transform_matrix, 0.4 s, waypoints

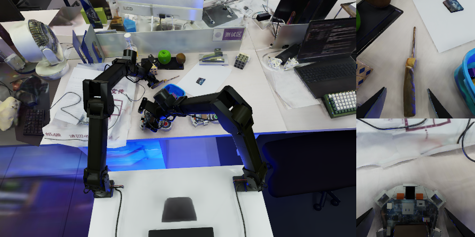R 316 130 37, 19 67 -72, 96 -28 -1, 87. L 561 103 58, 33 -62 -71, -87 -49 1, 48. Camera -171 -9 830, 52 0 -85, -4 -100 -2
right matrix: 0.204 0.960 0.191 0.316 0.687 -0.280 0.671 0.130 0.697 -0.006 -0.717 0.037; gripper: 0.087
left matrix: 0.356 -0.874 0.331 0.561 -0.619 -0.485 -0.617 0.103 0.700 0.015 -0.714 0.058; gripper: 0.048

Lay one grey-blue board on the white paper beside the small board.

right matrix: 0.195 0.960 0.200 0.318 0.689 -0.279 0.669 0.133 0.698 0.008 -0.716 0.032
left matrix: 0.340 -0.883 0.325 0.555 -0.613 -0.470 -0.636 0.108 0.714 0.017 -0.700 0.102
